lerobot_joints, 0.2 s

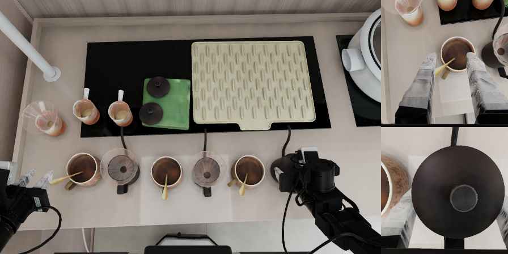R joints 12 79 -29 -3 -7 7, 278 -292 70, 58 3 -81, 4 -100 0, 74. L joints 4 58 -51 29 -8 5, 239 323 223, 74 -6 -67, -8 -100 0, 33. Camera 154 -1 853, 30 -1 -95, 0 -100 1
{"right_j1.pos": 12.4, "right_j2.pos": 78.5, "right_j3.pos": -28.9, "right_j4.pos": -2.7, "right_j5.pos": -6.9, "right_j6.pos": 7.4, "right_grip.pos": 74, "left_j1.pos": 3.7, "left_j2.pos": 57.5, "left_j3.pos": -51.2, "left_j4.pos": 29.1, "left_j5.pos": -7.6, "left_j6.pos": 4.5, "left_grip.pos": 33}

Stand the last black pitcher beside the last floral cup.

{"right_j1.pos": 12.4, "right_j2.pos": 80.4, "right_j3.pos": -27.2, "right_j4.pos": -5.1, "right_j5.pos": -7.0, "right_j6.pos": 7.2, "right_grip.pos": 33, "left_j1.pos": 3.7, "left_j2.pos": 57.5, "left_j3.pos": -51.2, "left_j4.pos": 29.1, "left_j5.pos": -7.6, "left_j6.pos": 4.5, "left_grip.pos": 34}
